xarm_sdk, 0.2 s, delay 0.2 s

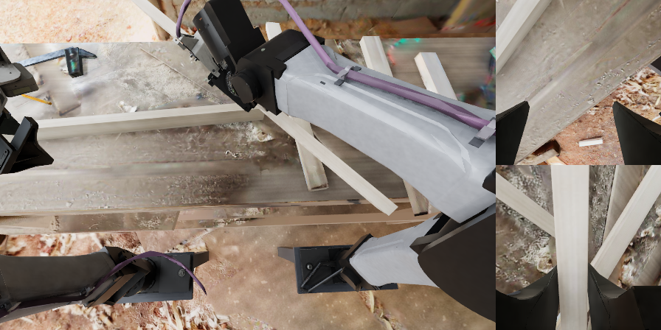R 374 -18 155, 63 11 -77, 62 -66 42, 24. L 253 400 173, 34 -28 -90, -69 -73 -3, 87. Camera 59 5 566, 33 -3 -94, -4 -100 2
right.set_servo_cartesian([373.6, -18.0, 155.3, 151.2, -29.1, 58.5])
right.set_gripper_position(235)
left.set_servo_cartesian([252.8, 400.2, 172.9, -178.1, -26.0, -44.3])
left.set_gripper_position(850)

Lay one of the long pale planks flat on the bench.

right.set_servo_cartesian([412.9, -83.1, 166.4, 142.8, -28.1, 52.7])
right.set_gripper_position(0)
left.set_servo_cartesian([297.6, 380.0, 161.0, -176.5, -22.2, -58.8])
